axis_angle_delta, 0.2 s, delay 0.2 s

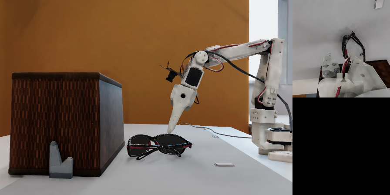R 226 23 57, 35 4 -93, 5 100 6, 39. Camera 233 565 112, 9 -100 1, -100 -8 2

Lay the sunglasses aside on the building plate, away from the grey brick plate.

position: 0.1 0.1 -1.8; rotation: -0.13 0.99 -0.01 1.4; gripper: 3.3
